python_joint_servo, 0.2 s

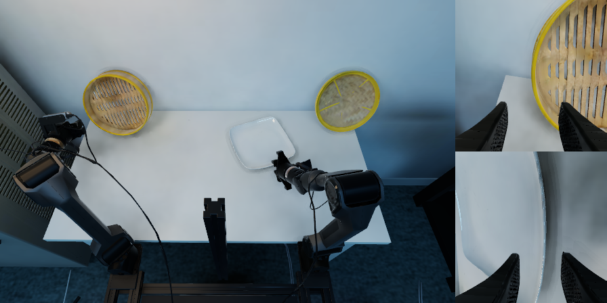R joints 9 90 -21 -18 -20 99, 314 -215 53, 67 23 -71, -67 -24 -70, 33. L joints 47 111 -63 75 -45 -59, 439 541 175, 93 2 -36, 7 -99 11, 41. Camera -194 -36 920, 55 1 -83, -1 -100 -1
right.servo_j([0.164, 1.573, -0.368, -0.309, -0.344, 1.724])
right.gripper.move(0.033)
left.servo_j([0.828, 1.934, -1.103, 1.310, -0.793, -1.036])
left.gripper.move(0.041)

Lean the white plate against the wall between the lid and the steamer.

right.servo_j([0.168, 1.582, -0.373, -0.293, -0.352, 1.715])
left.gripper.move(0.042)
